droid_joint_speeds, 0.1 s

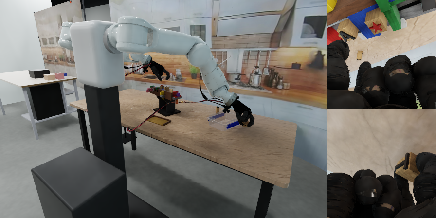R joints -11 -57 -60 -43 92 50 -22, 506 -563 50, 26 -2 -97, 7 100 0, 23, tips -7 -131 193, -10 -167 191, 6 -121 124, 17 -127 123, 27 -118 106. L joints 22 -46 -8 -105 15 21 -27, 484 -1 244, -10 -48 -87, 96 -27 5, 34, tips -8 115 197, -14 161 201, 3 115 136, 20 117 137, 34 114 113. Camera -528 -766 485, 75 57 -34, 60 -80 0

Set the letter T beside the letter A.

[0.34, 0.45, -0.04, -1.08, -0.10, -0.42, -0.94, 1.00, 0.000, 0.000, 0.000, 0.000, 0.000, 0.000, 0.000, 0.000, 0.000, 0.000, 0.000, 0.000, 0.000, 0.000, 0.000, 0.00, 0.00, 0.00, 0.00, 0.00, 0.00, 0.00, 0.62, 0.000, 0.000, 0.000, 0.000, 0.000, 0.000, 0.000, 0.000, 0.000, 0.000, 0.000, 0.000, 0.000, 0.000, 0.000]
